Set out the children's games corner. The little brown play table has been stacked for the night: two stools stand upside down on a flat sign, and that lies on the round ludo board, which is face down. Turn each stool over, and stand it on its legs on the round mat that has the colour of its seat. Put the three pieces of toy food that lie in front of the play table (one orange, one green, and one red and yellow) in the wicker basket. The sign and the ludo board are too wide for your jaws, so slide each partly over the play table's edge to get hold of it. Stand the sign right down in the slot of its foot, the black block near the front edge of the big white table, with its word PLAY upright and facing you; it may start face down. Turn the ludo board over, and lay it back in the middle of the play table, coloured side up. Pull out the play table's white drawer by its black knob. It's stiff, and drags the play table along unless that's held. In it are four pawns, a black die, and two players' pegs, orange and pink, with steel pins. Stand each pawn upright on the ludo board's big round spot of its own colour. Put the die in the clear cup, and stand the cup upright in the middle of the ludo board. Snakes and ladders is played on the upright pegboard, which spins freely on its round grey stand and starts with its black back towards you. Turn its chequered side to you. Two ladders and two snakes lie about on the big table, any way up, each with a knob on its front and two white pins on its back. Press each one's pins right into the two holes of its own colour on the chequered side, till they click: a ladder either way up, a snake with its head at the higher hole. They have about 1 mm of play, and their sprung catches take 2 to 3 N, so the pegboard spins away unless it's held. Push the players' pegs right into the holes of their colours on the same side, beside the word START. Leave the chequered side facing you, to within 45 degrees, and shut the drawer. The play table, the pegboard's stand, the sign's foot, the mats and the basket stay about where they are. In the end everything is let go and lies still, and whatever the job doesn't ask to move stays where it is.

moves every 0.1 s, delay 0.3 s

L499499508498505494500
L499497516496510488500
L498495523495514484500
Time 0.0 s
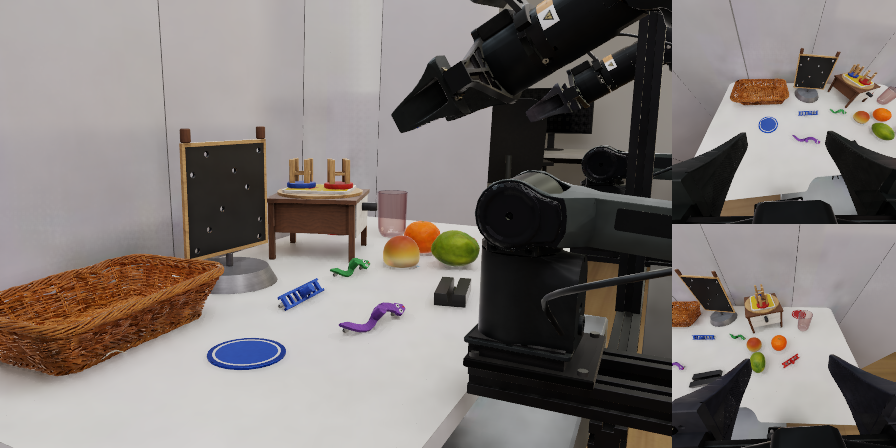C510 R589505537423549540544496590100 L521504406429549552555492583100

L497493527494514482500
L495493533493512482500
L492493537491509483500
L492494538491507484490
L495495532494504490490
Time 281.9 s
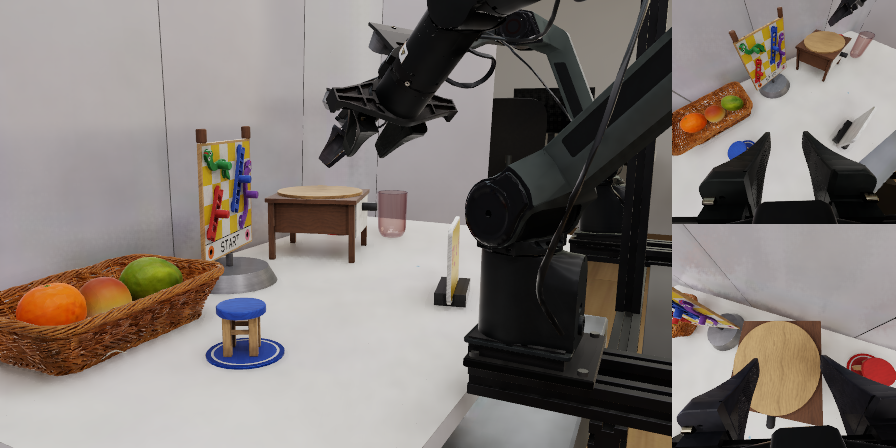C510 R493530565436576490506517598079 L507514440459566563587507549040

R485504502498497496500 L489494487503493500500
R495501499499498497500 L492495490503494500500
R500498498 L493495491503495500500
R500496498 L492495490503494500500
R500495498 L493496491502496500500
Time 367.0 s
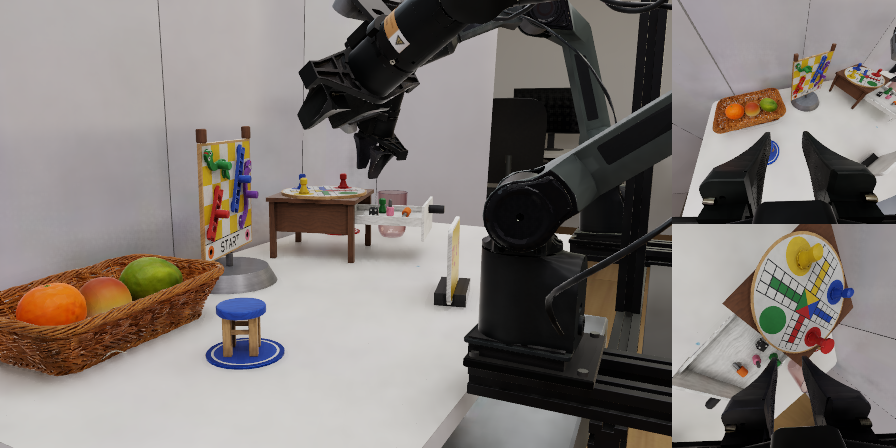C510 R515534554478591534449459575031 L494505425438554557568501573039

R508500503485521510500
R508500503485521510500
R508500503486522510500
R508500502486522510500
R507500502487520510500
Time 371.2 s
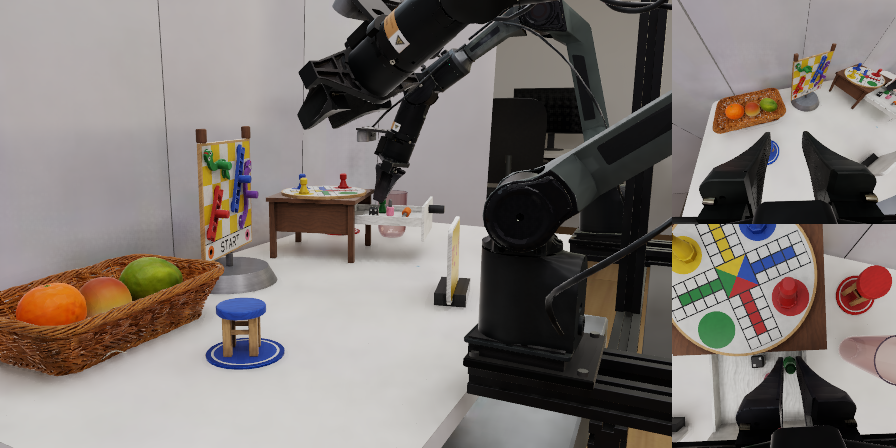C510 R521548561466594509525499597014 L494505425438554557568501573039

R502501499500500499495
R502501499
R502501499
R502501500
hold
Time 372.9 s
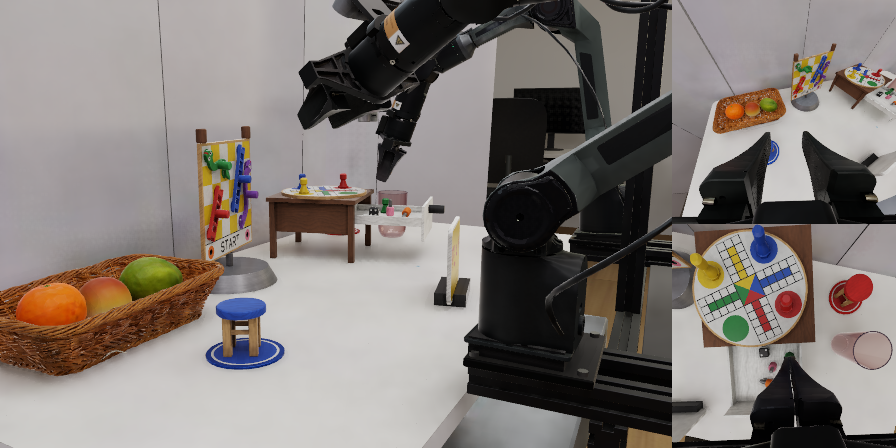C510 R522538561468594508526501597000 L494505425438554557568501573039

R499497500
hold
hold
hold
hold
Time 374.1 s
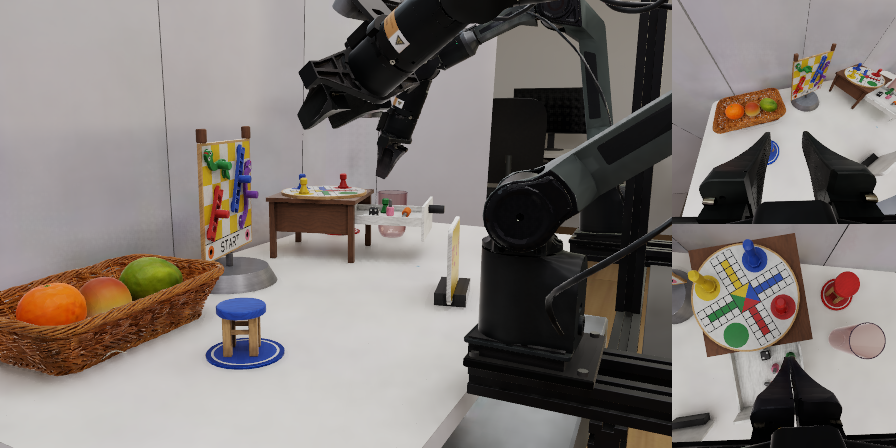C510 R522536560467593516540499592000 L494505425438554557568501573039

R502505498502523504500
R502505498502523504500
R503506497503523503500
R506508497502523502500
R507511498502523501500
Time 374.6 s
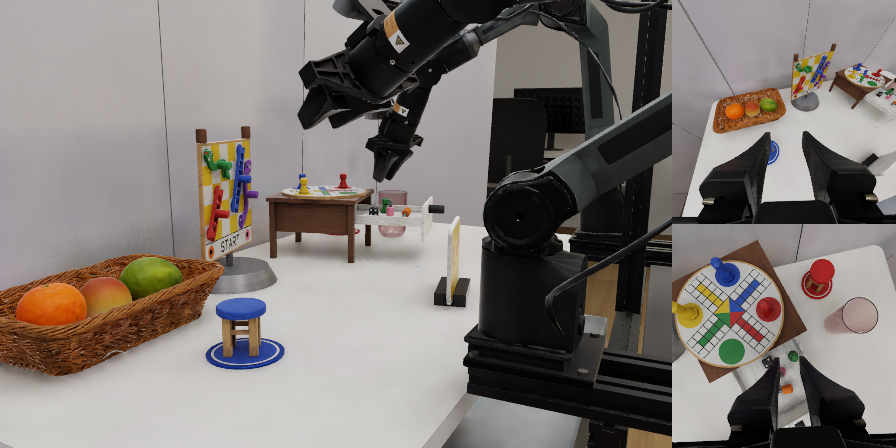C510 R522537559470591529567499574025 L494505425438554557568501573039

R508513498502524500500
R508513498502524500500
R507511498502524500500
R505509498502523501500
R504508499502516500500
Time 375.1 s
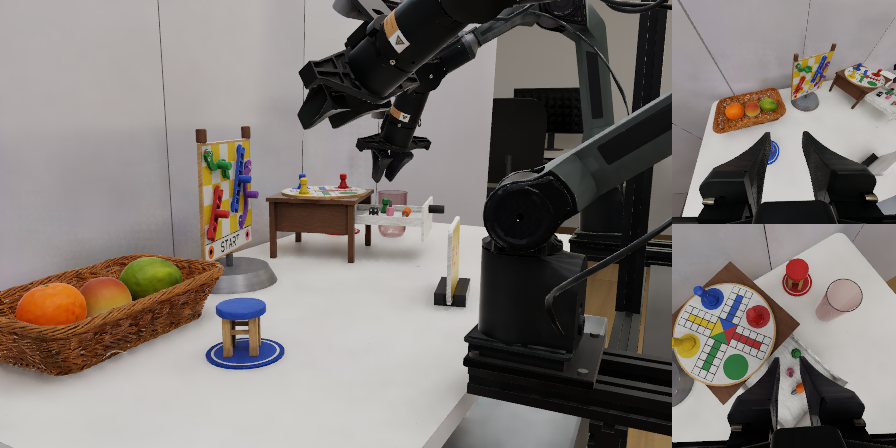C510 R522537557475588541587502549025 L494505425438554557568501573039

R504507501501508499500
R503506502501503497500
R502506502501500497500
R502506501
R503507501
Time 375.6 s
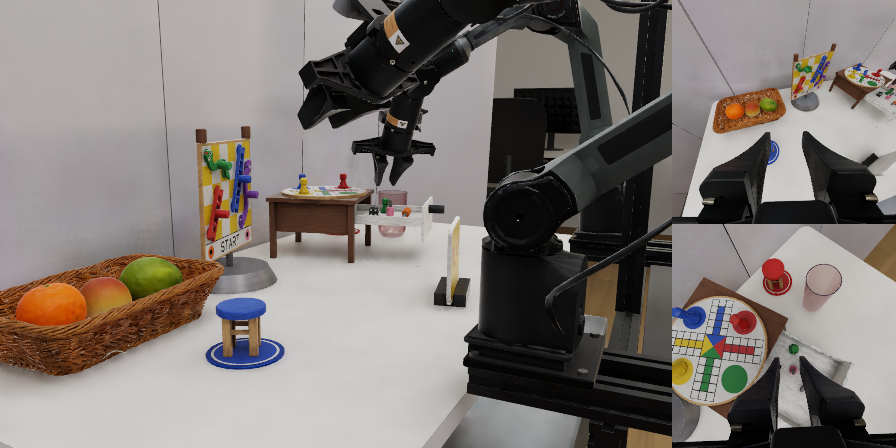C510 R523539556483586547596504527025 L494505425438554557568501573039

R502506501
R502504501
R502502500
R502501500
hold
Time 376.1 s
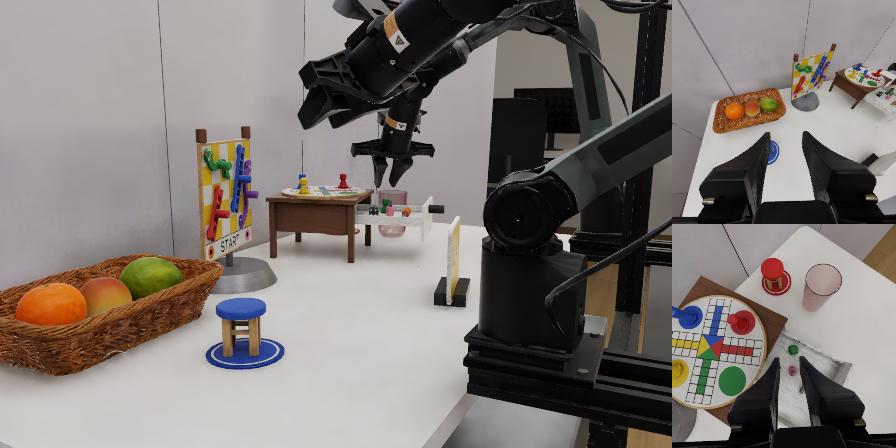C510 R523539557484586548596502527025 L494505425438554557568501573039

R502510505500499500500
R503519510500497499500
R501523512500497500500
R498522513500497501500
R496517511
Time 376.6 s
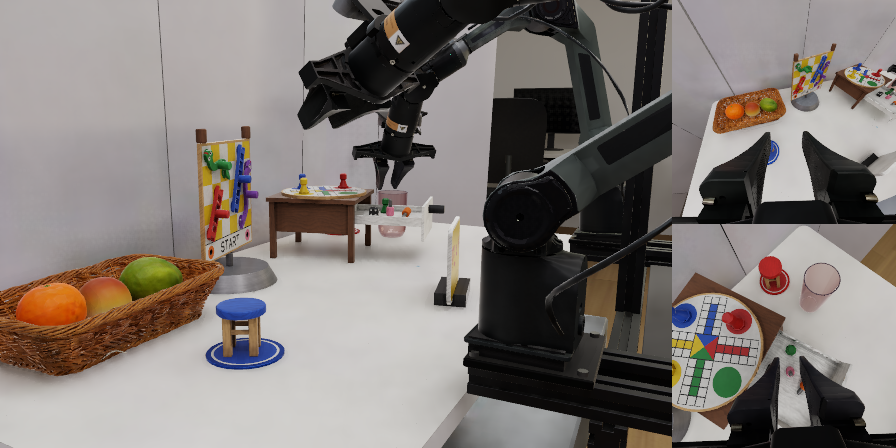C510 R524541557486586548596500528025 L494505425438554557568501573039

R495514510
R496509506
R497504503
R498502501
R498501501
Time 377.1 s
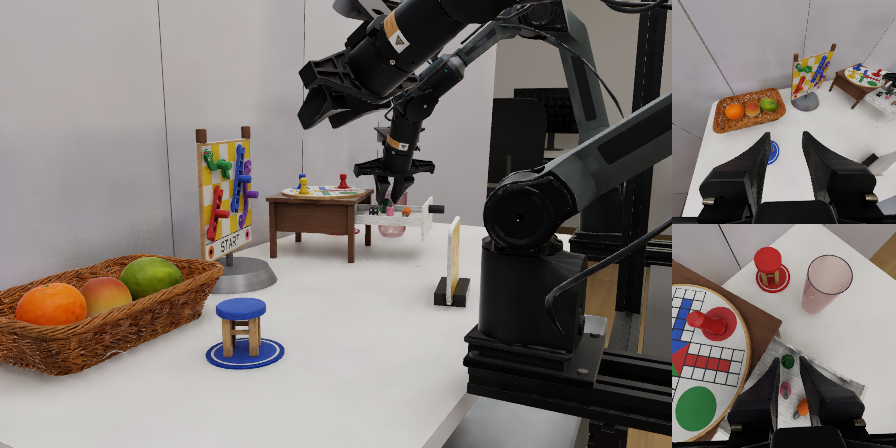C510 R525549562485586548595499531025 L494505425438554557568501573039

R498501501499500502495
R498501500499500502495
R499500500499500501492
R499499500500500501492
R500499501500500500492
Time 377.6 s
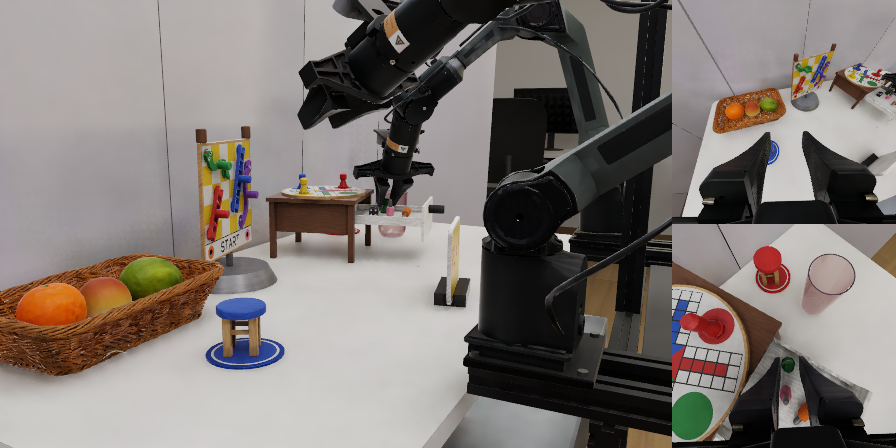C510 R524550562485586548595500531022 L494505425438554557568501573039

R500499500500500500494
R500499500500500500495
R500499500500500500495
R500500500500500500495
R500487500500500500506
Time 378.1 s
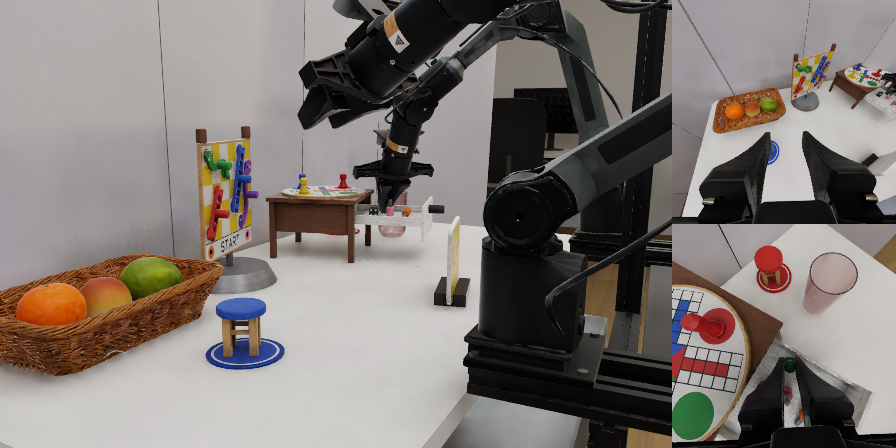C510 R524550562484586548595500531013 L494505425438554557568501573039

R500475500
R501464500
R501458500
R502470500
R502483499
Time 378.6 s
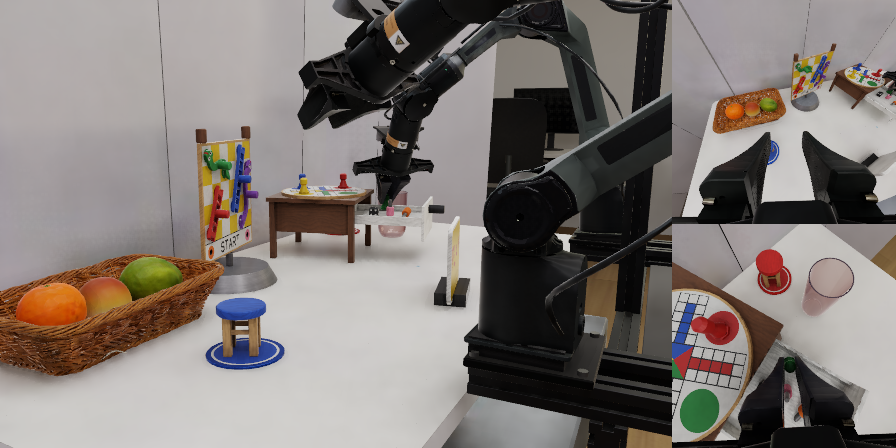C510 R524547562484586548595500531013 L494505425438554557568501573039

R501493498
R500495499
R500495499
R500496499
R500497499
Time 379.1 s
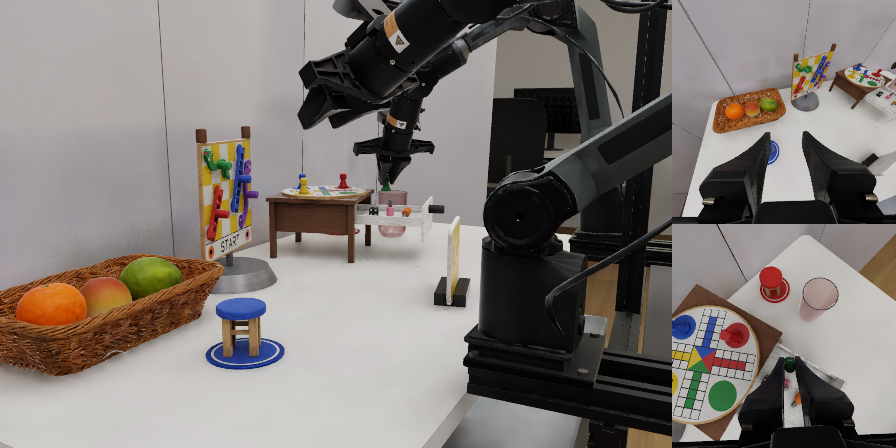C510 R524539563484586548595500531013 L494505425438554557568501573039

hold
hold
hold
hold
R490492491500493501500
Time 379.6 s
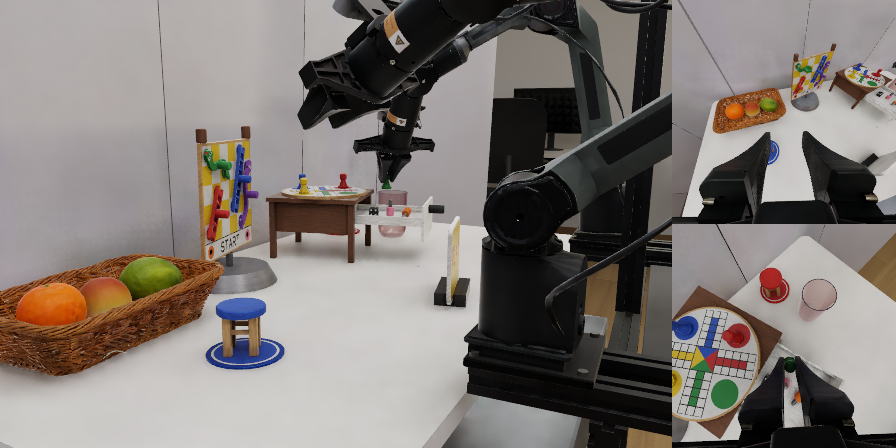C510 R524538563484586548595500531013 L494505425438554557568501573039

R480483483500486501500
R472480477500480501500
R470482475500478500500
R471490475500477500500
R471497476500478500500
R479502483500484500500
R481509485500487500500
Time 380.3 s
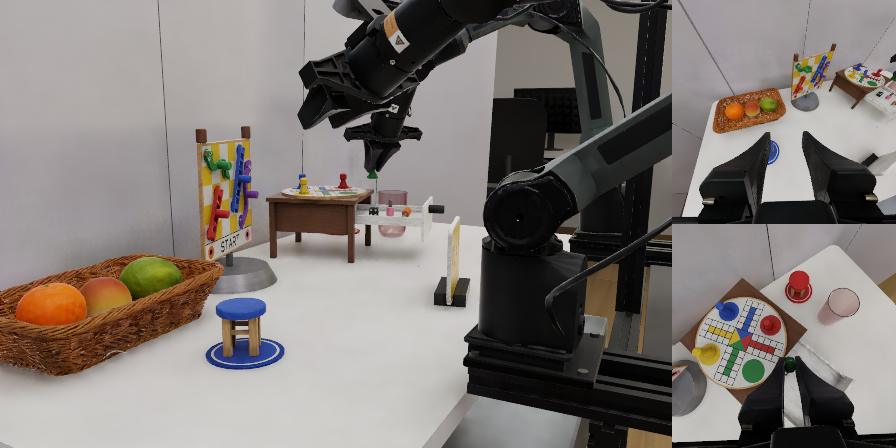C510 R516531555474586544587501550013 L494505425438554557568501573039

R482513487500489500500
R483514488500489500500
R485514490499491500500
R488513492499493501500
R490513494499495501500
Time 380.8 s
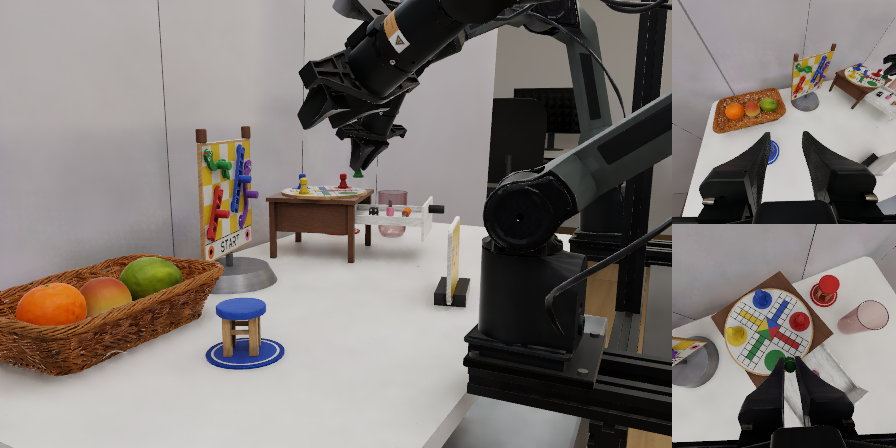C510 R509531550466586538575500566013 L494505425438554557568501573039

R492512495500496501500
R495515496
R497516497
R498517499
R498513499
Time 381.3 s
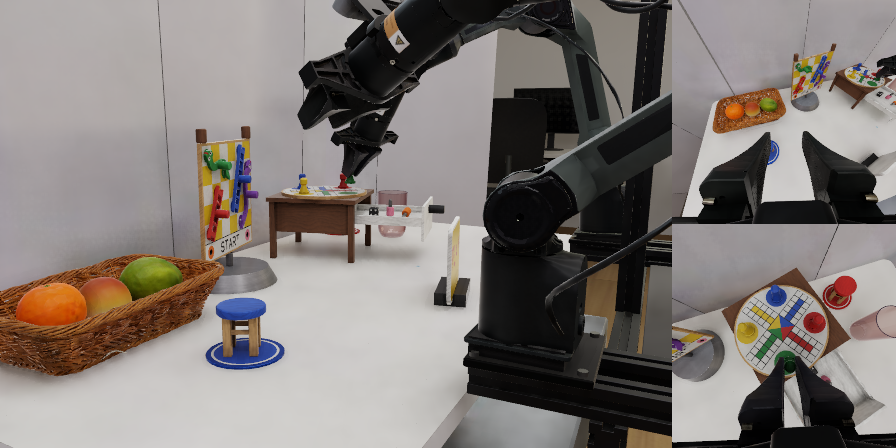C510 R505533547462586535569502572013 L494505425438554557568501573039

R498510500
R498508500500499499515
R498508500500499499515
R498508500500499499509
R498507500
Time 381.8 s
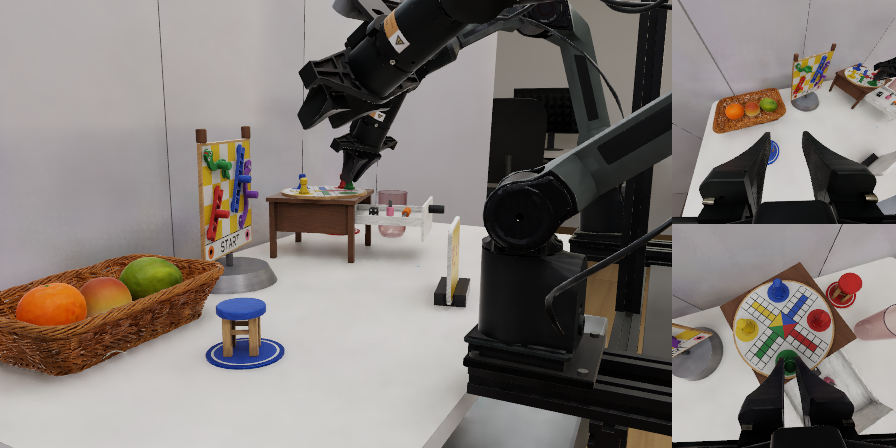C510 R505536546462586534569501573016 L494505425438554557568501573039

R498505500
R499503500
hold
hold
hold
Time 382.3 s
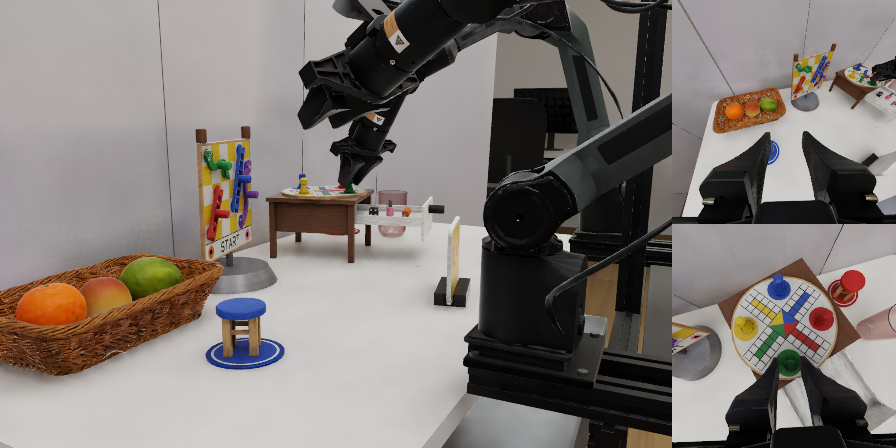C510 R504538546462586534568501573027 L494505425438554557568501573039

hold
R506491497
R511482494501498499500
R514480492501493498500
R516480491501489496500
R516490492501484494500
R515497494501481493500
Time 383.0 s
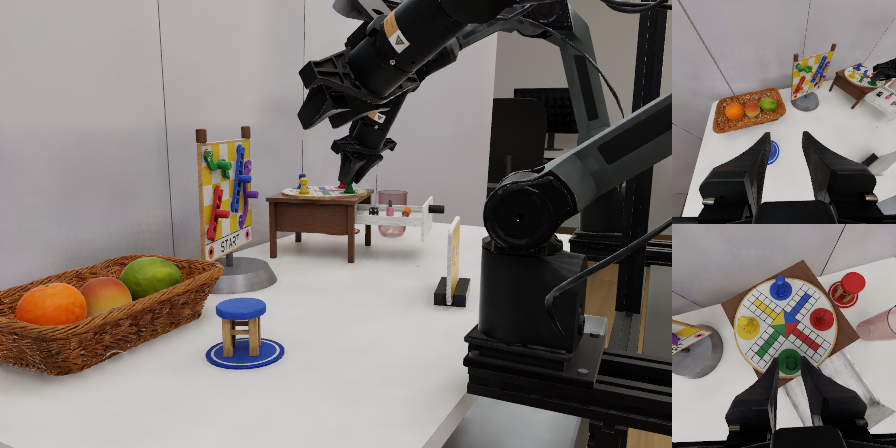C510 R505536545462586534567501575027 L494505425438554557568501573039

R514502496501479492500
R512502498501478493500
R511501497501477494500
R510501497501476494500
R510501497501476494500
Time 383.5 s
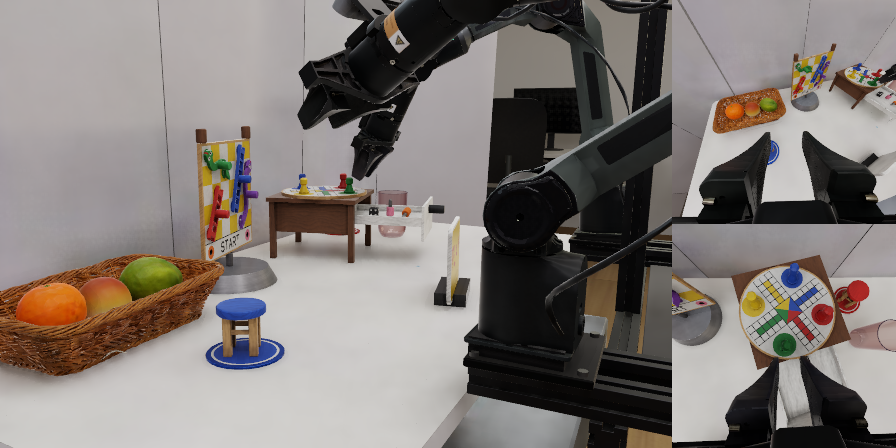C510 R511534543463589526546493588027 L494505425438554557568501573039

R510501497501476494500
R510501497501477494500
R510501496501477494500
R512502496501477494500
R513503496501477493500
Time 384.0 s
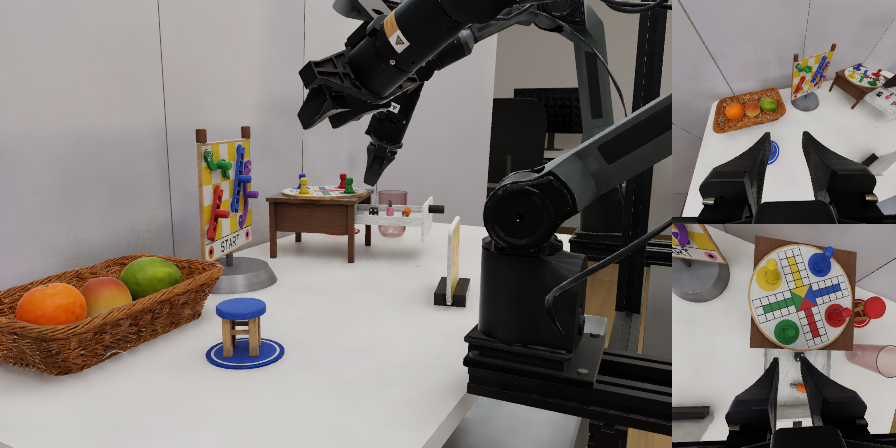C510 R515537543466593516513487598027 L494505425438554557568501573039

R514503497501477492500
R514502497501477492500
R513503496501476492500
R512503496501476492500
R511504496501477492500
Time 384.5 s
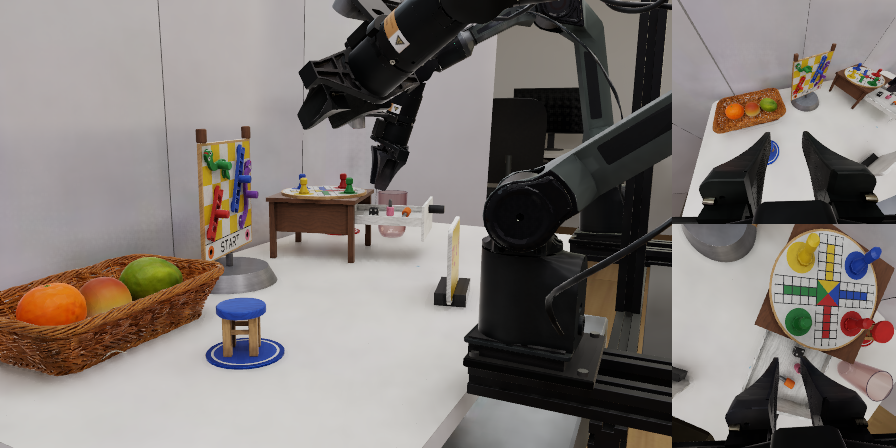C510 R519539543471595509478485596027 L494505425438554557568501573039

R511505497500477492500
R512505497500477492500
R512505497500477492500
R512505496500477491500
R511505496501477491500
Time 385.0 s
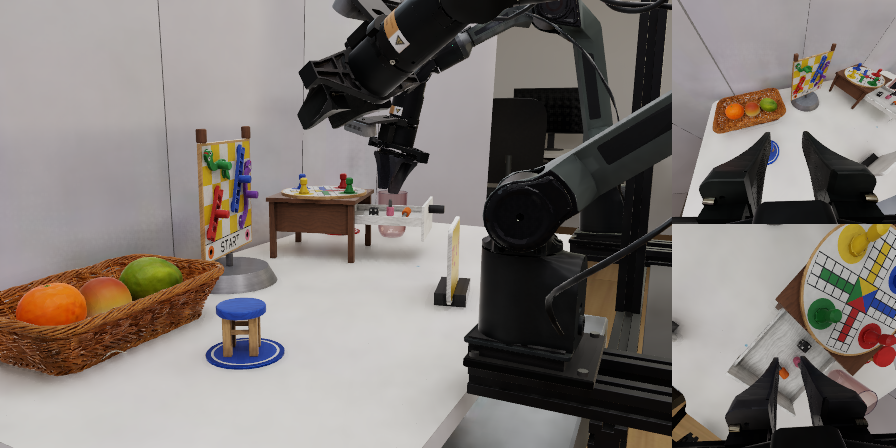C510 R524541543479598504449485585027 L494505425438554557568501573039

R511505496500478492500
R510504497500480493500
R509503497500484494500
R508503498500485494500
R509503498500485494500
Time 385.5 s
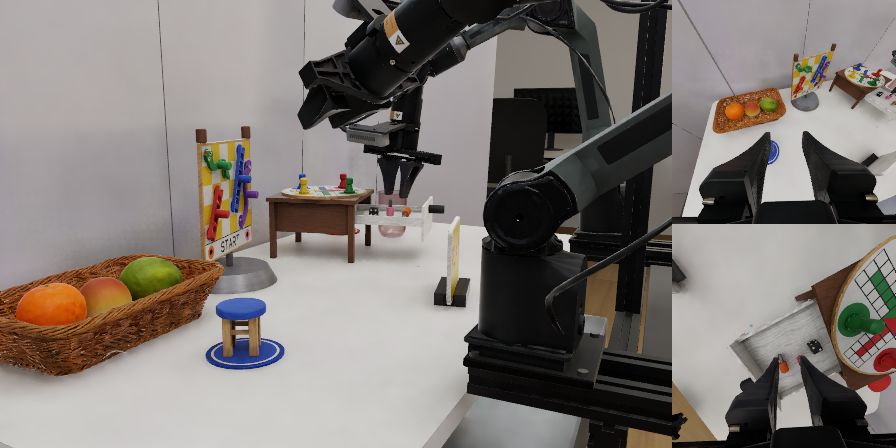C510 R528544543489599501421491560027 L494505425438554557568501573039

R509503498501485494500
R506501499501490495500
R504500499500495497500
R502499498500497498500
R502499497
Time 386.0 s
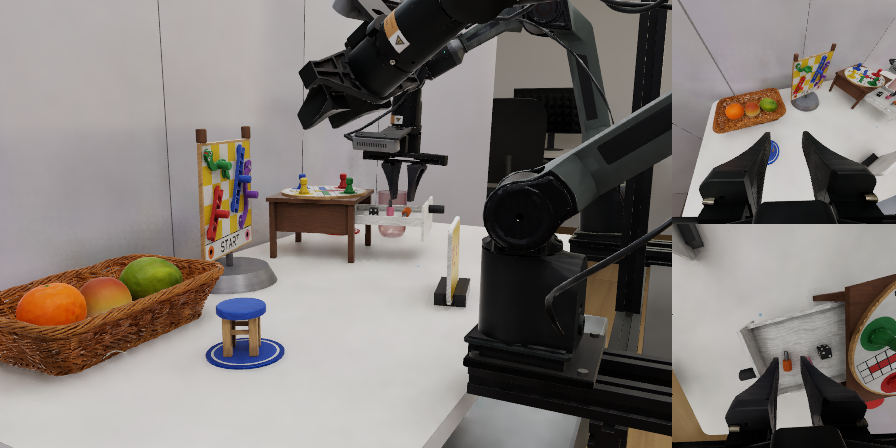C510 R531546543496600500410496543027 L494505425438554557568501573039

R502499497
R502499497
R501499497
R500499498
hold
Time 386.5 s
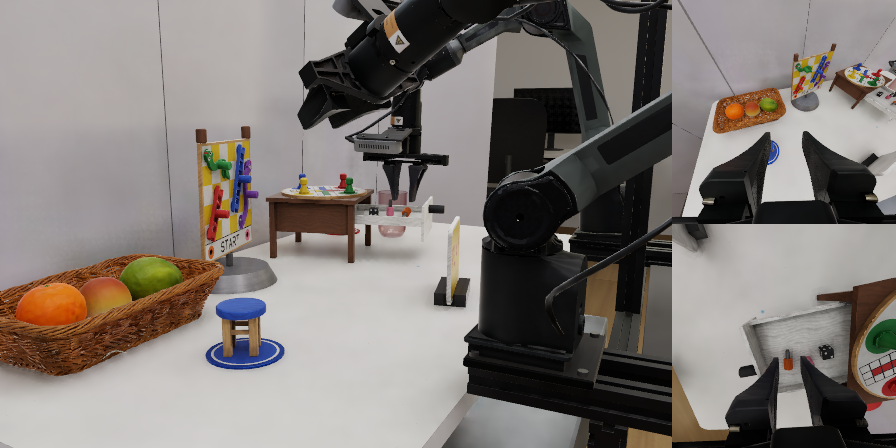C510 R532546543497600501408497540027 L494505425438554557568501573039

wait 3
R500507500
R500515500
R499520501
R499522501
R499519502
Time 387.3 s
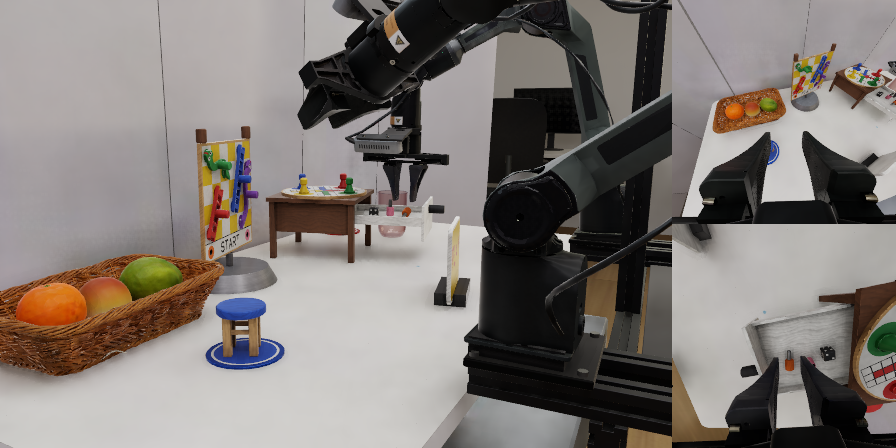C510 R532546542499600500408499539027 L494505425438554557568501573039

R500517502
R500511502
R500506502
R500503503
R501503503
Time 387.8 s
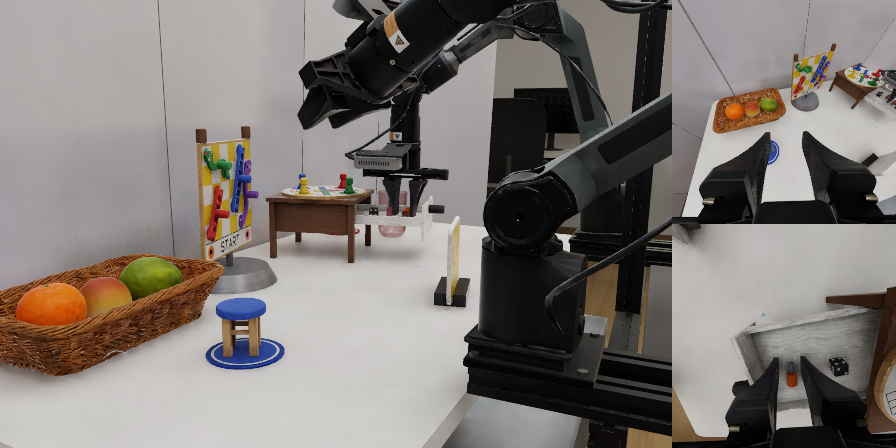C510 R532553542500600500408500539027 L494505425438554557568501573039

R501502503500501501473
R501502502500501501473
R500502502500501500487
R500501501
hold
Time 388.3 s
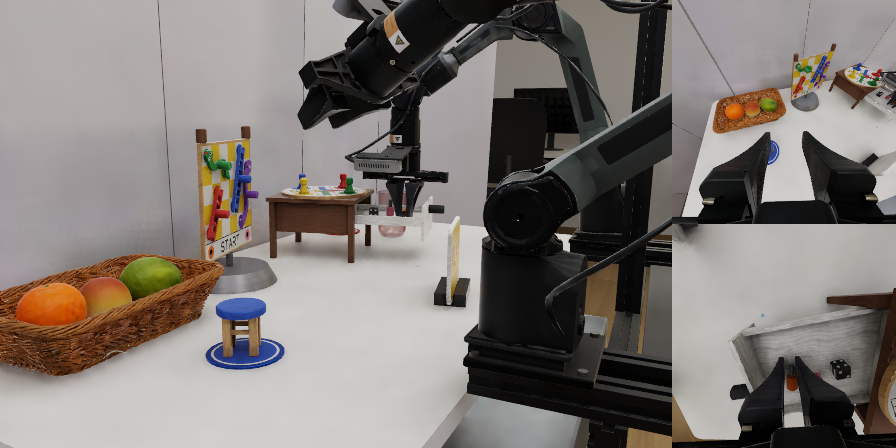C510 R532554542499600500408499539013 L494505425438554557568501573039

hold
R500489501
R500478501
R500468500
R501461499
R501470499
R501482498
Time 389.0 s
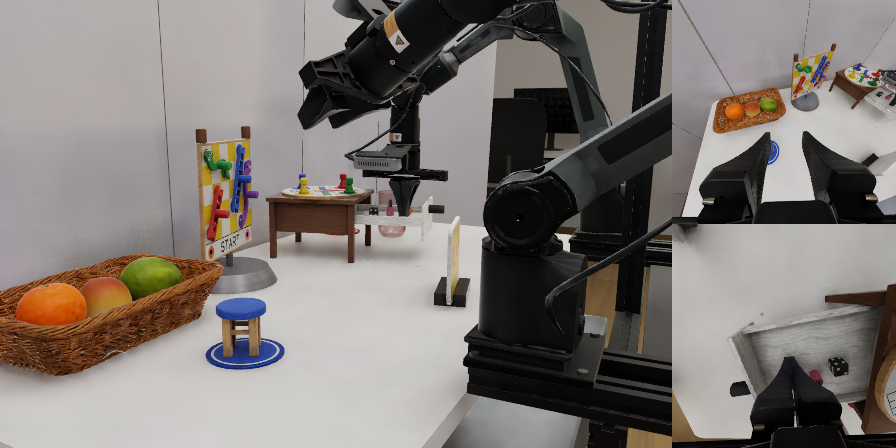C510 R532552543499600500408499539000 L494505425438554557568501573039

R501490498
R500492498
R500492498
R500492498
R500494498
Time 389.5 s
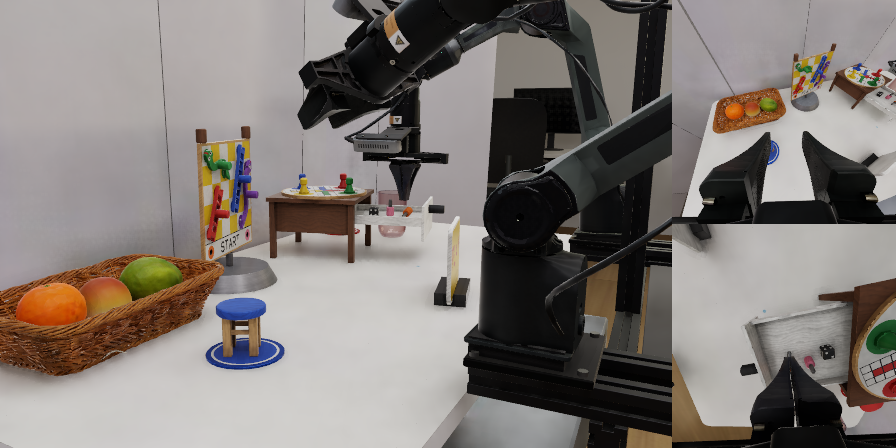C510 R532545543499600500408499540000 L494505425438554557568501573039

R500496499
R500498499
hold
hold
hold
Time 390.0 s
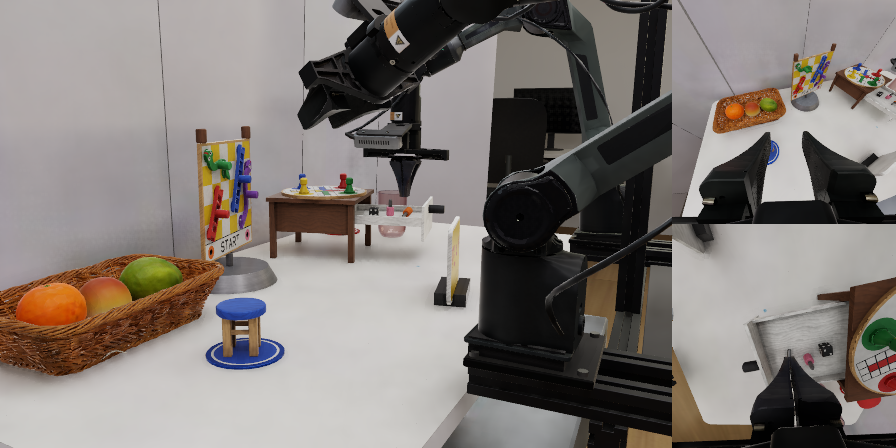C510 R532544543499600500408499540000 L494505425438554557568501573039

R501502503500499500526
R503503507500499500526
R505504511500499500517
R506505513
R506508512
R506510511
